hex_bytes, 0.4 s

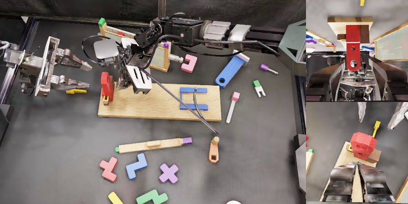R -94 627 341, -53 83 -17, -30 1 95, 0. L -176 590 351, 86 50 0, 1 -3 100, 44. Camera 699, -1 90 43, 100 1 0

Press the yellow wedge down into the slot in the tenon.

800800800800800800FFF8048067FC7F27EC7F062E
